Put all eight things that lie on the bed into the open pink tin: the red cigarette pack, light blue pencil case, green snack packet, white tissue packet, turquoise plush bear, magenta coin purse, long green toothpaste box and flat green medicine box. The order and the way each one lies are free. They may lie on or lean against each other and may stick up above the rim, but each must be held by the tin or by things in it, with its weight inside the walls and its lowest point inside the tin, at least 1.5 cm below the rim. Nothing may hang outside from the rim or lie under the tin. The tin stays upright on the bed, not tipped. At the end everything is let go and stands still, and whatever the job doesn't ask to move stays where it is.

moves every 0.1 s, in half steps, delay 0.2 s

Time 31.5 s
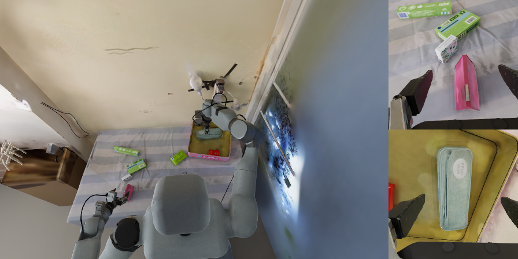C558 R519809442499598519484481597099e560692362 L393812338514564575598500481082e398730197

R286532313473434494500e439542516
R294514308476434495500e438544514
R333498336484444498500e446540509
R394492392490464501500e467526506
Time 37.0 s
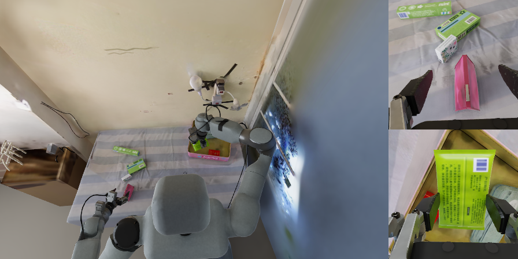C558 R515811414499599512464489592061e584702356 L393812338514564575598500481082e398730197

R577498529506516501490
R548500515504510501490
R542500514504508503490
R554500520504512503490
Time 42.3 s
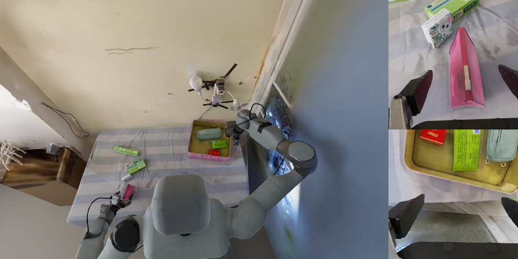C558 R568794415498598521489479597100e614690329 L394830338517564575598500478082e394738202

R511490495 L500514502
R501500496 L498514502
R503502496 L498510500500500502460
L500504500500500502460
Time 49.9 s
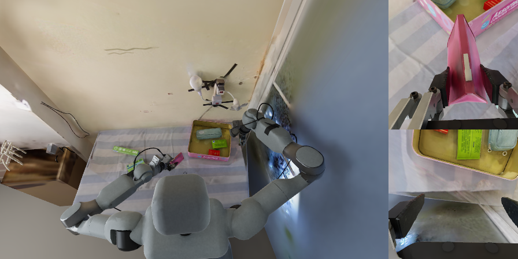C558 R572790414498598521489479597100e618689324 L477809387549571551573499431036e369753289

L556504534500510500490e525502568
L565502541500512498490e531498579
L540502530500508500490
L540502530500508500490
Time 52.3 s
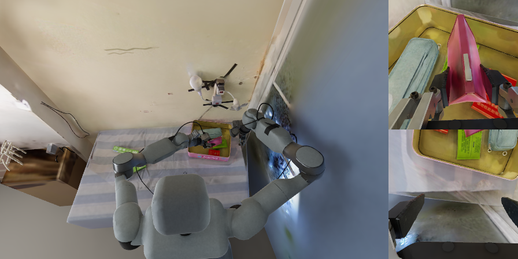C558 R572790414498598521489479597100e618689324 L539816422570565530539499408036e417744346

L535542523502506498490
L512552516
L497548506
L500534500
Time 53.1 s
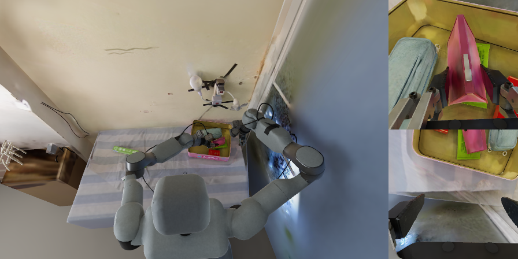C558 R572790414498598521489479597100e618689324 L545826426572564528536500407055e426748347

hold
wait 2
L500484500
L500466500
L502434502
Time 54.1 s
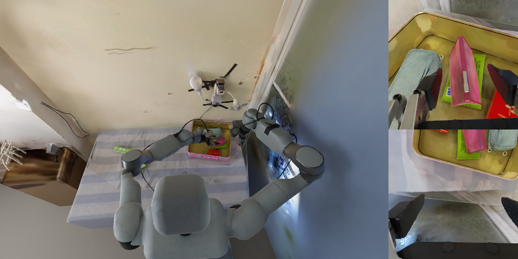C558 R572790414498598521489479597100e618689324 L544810426571565528537499407058e421741349

L496426499502500500540
L498460498500502500531
L502482500500502500512
hold
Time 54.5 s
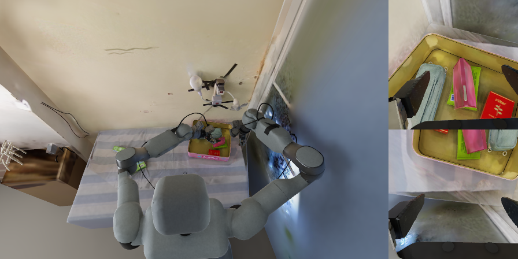C558 R572790414498598521489479597100e618689324 L544798426571564528536500407098e418738349

hold
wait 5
L490504503502500502500e494496499
L459510506505500507500e478482499
L413518514508502515500e454462496
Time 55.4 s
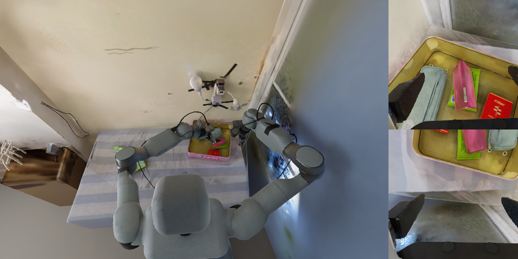C558 R572790414498598521489479597100e618689324 L542799426571565528536501407100e415734349

L366528522509502523500e437440491
L325530522508502529500e424422483
L286534515507502535500e411410472
L255530505505498537500e403404456
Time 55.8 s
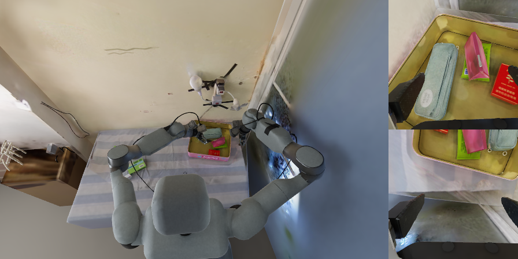C558 R572790414498598521489479597100e618689324 L514805429559575530533511406100e403723345

L231526487499494534500e399400440
L222520464494492531500e399404424
L222516437490488527500e406412408
L244514412487486518500e411424397
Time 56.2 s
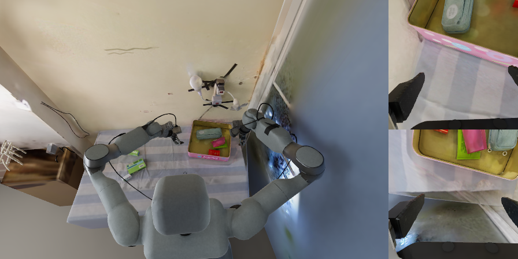C558 R572790414498598521489479597100e618689324 L467809427542586531533517407100e387708335

L271516390484486512500e422438392
L309516377483484506500e434454392
L352516373484484500500e444470395
L394518378484486496500e456484407
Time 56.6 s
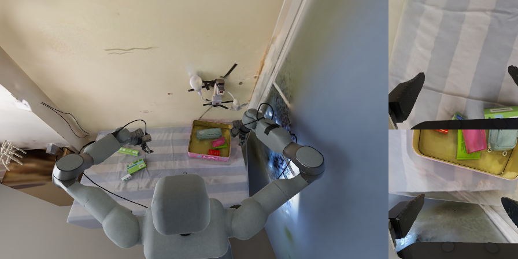C558 R572790414498598521489479597100e618689324 L416813404530592524543510410100e370695314

L429518397487490494500e468492425
L460514424491494493500e477498444
L480508453495496495500e487500464
L493502481e494500483
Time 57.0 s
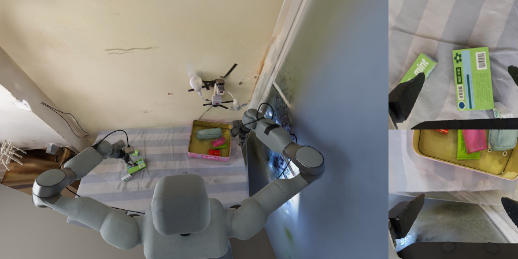C558 R572790414498598521489479597100e618689324 L403816385532593519550500413100e363692300

L501498496
hold
hold
hold
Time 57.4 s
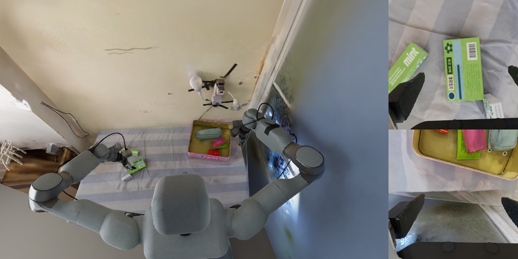C558 R572790414498598521489479597100e618689324 L402817384533593519550500413100e362693299

hold
L502530500
L502560500
L501558496
L499550496500502500500
L500546502
L498546498
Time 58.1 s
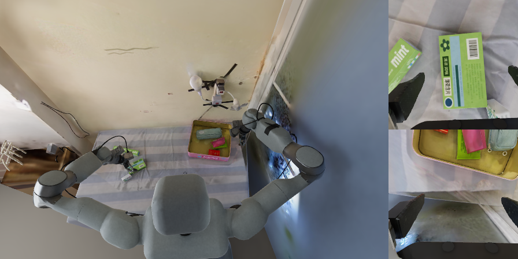C558 R572790414498598521489479597100e618689324 L403826384533592519549500413100e363695303

L498536500
L500526502
L500520502
L500512500500500500460
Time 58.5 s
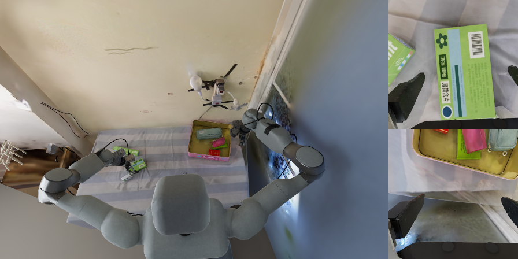C558 R572790414498598521489479597100e618689324 L403833384533593518549500413100e364698306

L498504502500500500460
L500502502500500500460
L500502502500500500460
L502502502500500500460
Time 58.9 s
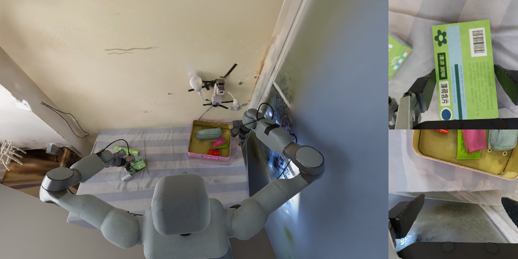C558 R572790414498598521489479597100e618689324 L402834384533593518549500413062e365699307

L502502500500500500460
L500502500500500500460
L500484500
L500468500
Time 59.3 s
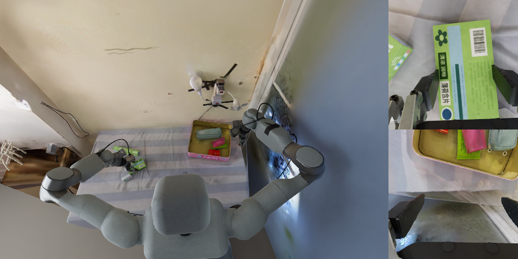C558 R572790414498598521489479597100e618689324 L403834384533593518549500413062e365698307

L502440502
L502422502
L501410504
L501408504
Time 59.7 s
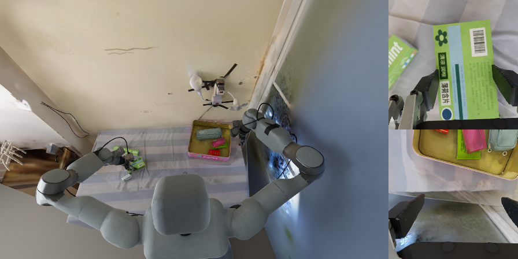C558 R572790414498598521489479597100e618689324 L402824383533593517549499413062e363695302

L505422505
L511434508502498500490
L508464503
L504486503
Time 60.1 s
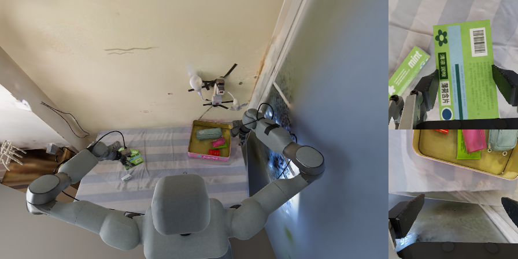C558 R572790414498598521489479597100e618689324 L403807384533593518549500413062e362690295

hold
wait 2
L527502508498492498490
L556504516498486498490
L578502519498488498490
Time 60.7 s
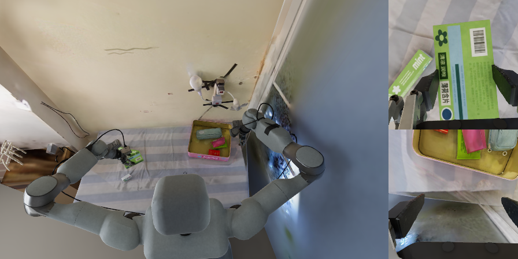C558 R572790414498598521489479597100e618689324 L404807385532593519552499415062e362689295

L555502510498494500490
L551502511498492500490
L560504516498486498490
L578504517498488498490e527480550
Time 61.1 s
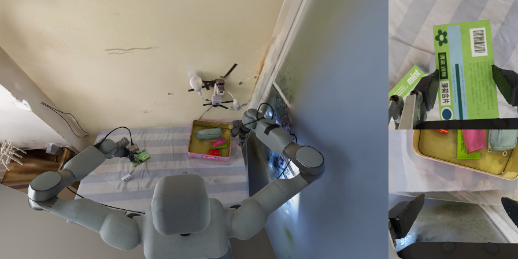C558 R572790414498598521489479597100e618689324 L418807389531593521561498421062e365688302

L553504509498494498490e527474542
L547504509498494500490
L554504518498486500490
L576502517496486497490
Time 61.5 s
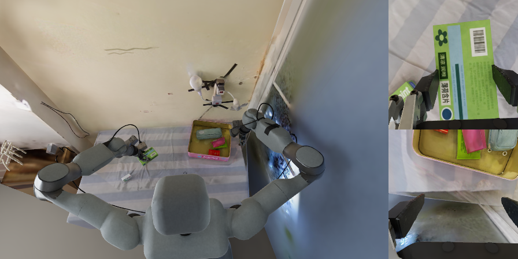C558 R572790414498598521489479597100e618689324 L429808392531592523567496426062e369685309

L553502509498492498490e534476543
L551504511498492498490e540470544
L552504517498488500490
L570502520498488500490
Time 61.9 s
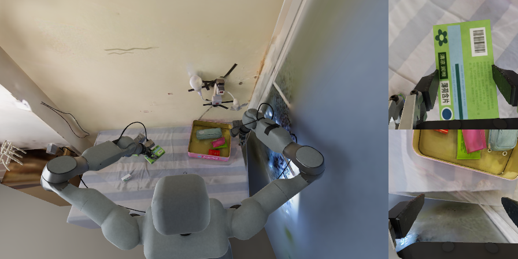C558 R572790414498598521489479597100e618689324 L441808395530592524574493433062e375684317

L551504511498492500490
L553504509498492498490e541482538
L560504516498486498490e552480546
L568502519500488500490
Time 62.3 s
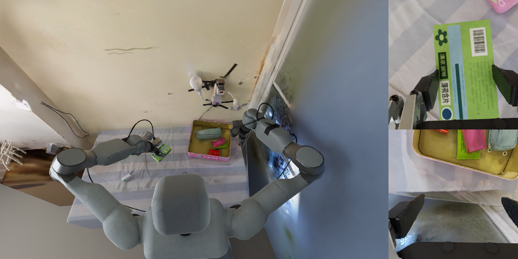C558 R572790414498598521489479597100e618689324 L452808398530592525579491440062e382682325

L546502514500492498490
L549504513498492498490
L558504520498486498490e549494539
L578500523501486496490e560494545
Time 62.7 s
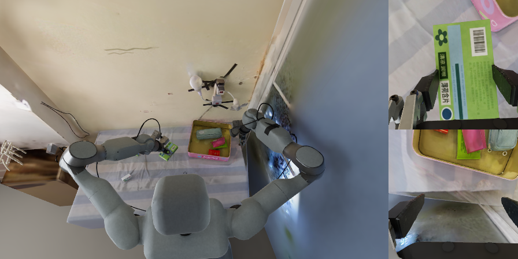C558 R572790414498598521489479597100e618689324 L463809402529592526584489447062e390680333

L546502514500492500490
L546504514500492498490
L558504520498486498490
L576502521499486496490
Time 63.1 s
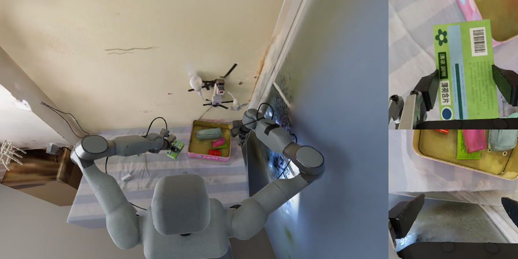C558 R572790414498598521489479597100e618689324 L472809405528592528587488453062e398681338

L552500515500492498490
L548502515500490498490
L560504520498486498490
L576502521499486496490
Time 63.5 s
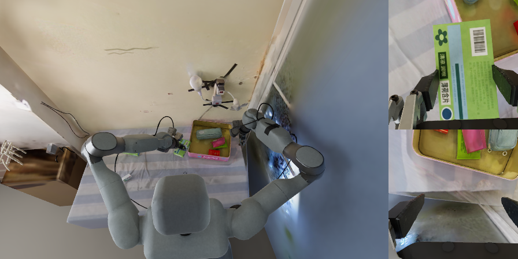C558 R572790414498598521489479597100e618689324 L484809408527592530591486461062e406683344

L550500517501492496490
L548502515501490496490e512540518
L558504520498486498490e517556523
L580502517497486494490
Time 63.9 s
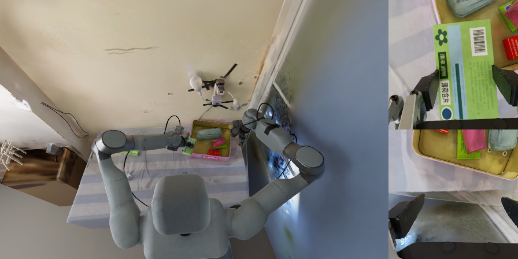C558 R572790414498598521489479597100e618689324 L496810412525591532594484470062e414688349

L557500514499490496490
L550502517501490496490e518552515
L560506520501486496490e524566517
L569506514497486494490
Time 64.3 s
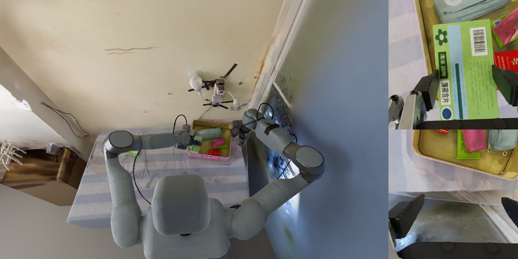C558 R572790414498598521489479597100e618689324 L506810415525591533596483477062e418696352

L553522509499490496490
L534538515500492498490e519570509
L516562504e505588505
L511574495
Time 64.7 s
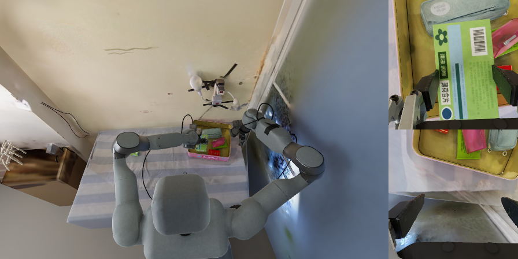C558 R572790414498598521489479597100e618689324 L516813418524590535597480484062e423706355

L503562496
L502550498e501554496
L500546500e499556494
L501542494
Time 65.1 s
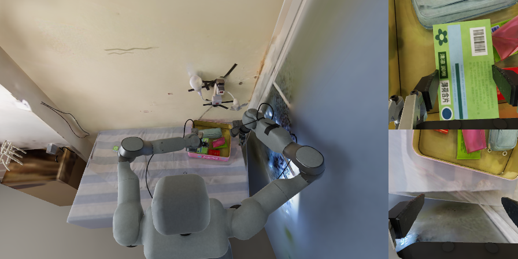C558 R572790414498598521489479597100e618689324 L518826418525590535597480484062e424719355

L500530498
L502514502500500500520
L500508500500500500520
L500502498500500500517e496510497
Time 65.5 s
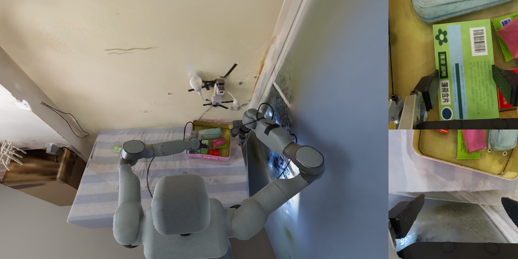C558 R572790414498598521489479597100e618689324 L518831418525591534597479485064e425724354

L500502498500500500505
L502502498
L500502498
hold
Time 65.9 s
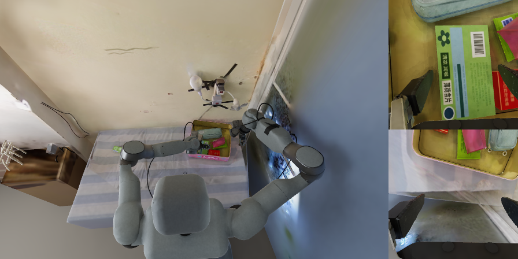C558 R572790414498598521489479597100e618689324 L518831418525590534597479485081e424725354

L500484498
L500466498
L502436500
L502418500
L504406503e478472497
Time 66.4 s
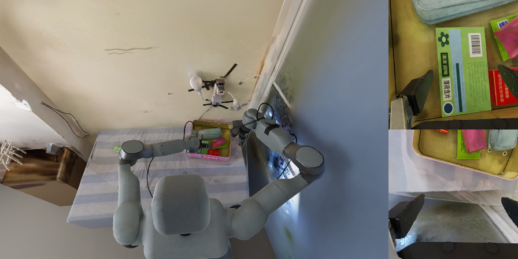C558 R572790414498598521489479597100e618689324 L517823417525591534597479485081e422722354

L504404503e478478497
L502416500500498498488
L498428500500498498488
L498462500500500500491
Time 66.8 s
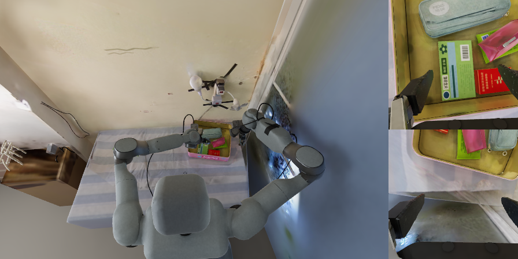C558 R572790414498598521489479597100e618689324 L517806418525591534597479486075e419716354

L500486500e496504499
Le500512500
hold
hold
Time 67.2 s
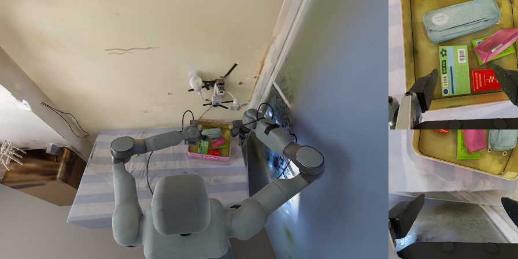C558 R572790414498598521489479597100e618689324 L517802418525591534597479486069e417715353

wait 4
L487504508500494500500e498500500
L450512529501482504500e486500496
L394522554505466509500e473500492
L339532571508450513500e459498486
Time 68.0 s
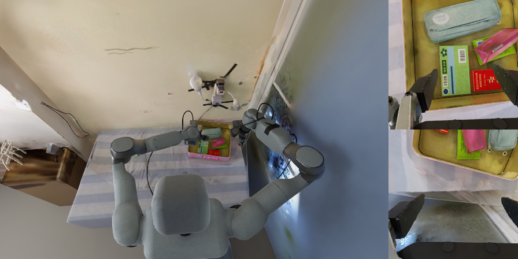C558 R572790414498598521489479597100e618689324 L510804421520591537598481494069e415715352

L292540572508438517500e450498481
L256540559507430519500e445496476
L224534541509422521500e437496471
L208530512509418523500e436496467
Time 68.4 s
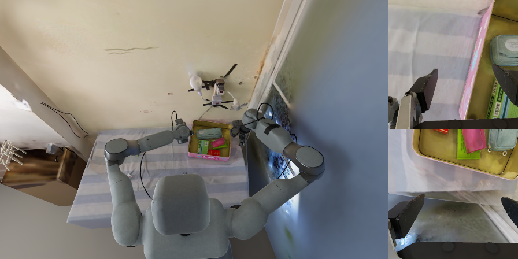C558 R572790414498598521489479597100e618689324 L474810433495589545595490531069e407715349

L210524480509418521500e438496465
L224518450509422521500e440496464
L249510429507426521500e446496464
L289506420505434519500e456496468
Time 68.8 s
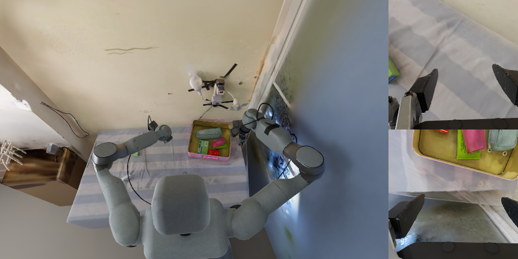C558 R572790414498598521489479597100e618689324 L415815430456582536562499578069e395714343

L331502424506446515500e463496473
L376502434505460511500e471496478
L429500460503476506500e484498488
L474498484502490502500e497500495
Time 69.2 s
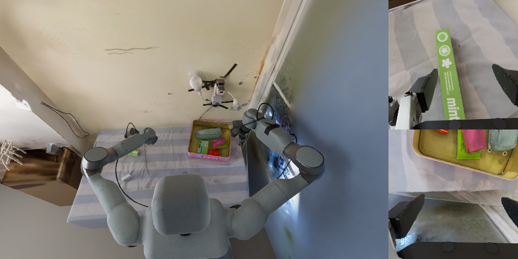C558 R572790414498598521489479597100e618689324 L379816415436575518527500596069e387714337

L496498497
hold
hold
hold
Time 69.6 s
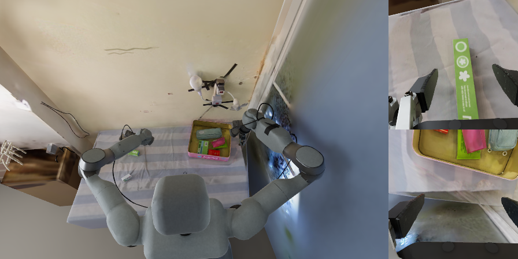C558 R572790414498598521489479597100e618689324 L376816413435574516523499597069e386715336

L500528500
L500560500
L501556496
L501546496
L499544504e508548499
L502546500e506550497
